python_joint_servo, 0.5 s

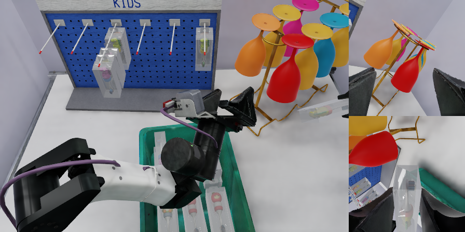R joints -29 76 83 -64 -25 54, 300 -358 285, 65 12 -75, -72 -22 -66, 30. L joints -63 108 61 83 -42 -11, 312 -99 319, 87 -26 42, -47 -70 53, 82. Camera -122 -4 751, 65 5 -76, 2 -100 -4
right.servo_j([-0.503, 1.320, 1.450, -1.115, -0.431, 0.940])
right.gripper.move(0.030)
left.servo_j([-1.107, 1.893, 1.057, 1.452, -0.742, -0.194])
left.gripper.move(0.082)

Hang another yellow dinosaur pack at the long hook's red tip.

right.servo_j([-0.491, 1.377, 1.489, -1.153, -0.460, 1.183])
right.gripper.move(0.016)
left.servo_j([-1.188, 2.065, 1.300, 1.426, -0.786, -0.234])
